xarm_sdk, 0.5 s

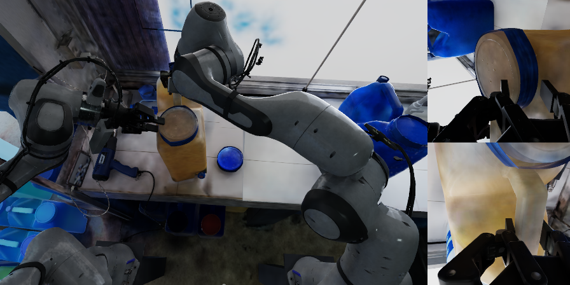R 552 165 394, 8 36 -93, -16 93 34, 35. L 406 200 411, 15 -80 -58, -11 57 -82, 46. Camera 57 7 1034, 44 2 -90, 6 -100 1
right.set_servo_cartesian([551.9, 164.5, 393.7, 159.7, 7.3, -173.0])
right.set_gripper_position(335)
left.set_servo_cartesian([406.2, 200.2, 410.5, -125.3, -0.3, -169.3])
left.set_gripper_position(439)

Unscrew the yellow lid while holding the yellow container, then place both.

right.set_servo_cartesian([551.2, 164.6, 393.7, 159.8, 7.4, -172.7])
right.set_gripper_position(2)
left.set_servo_cartesian([406.5, 197.0, 410.2, -125.1, -0.2, -169.6])
left.set_gripper_position(436)
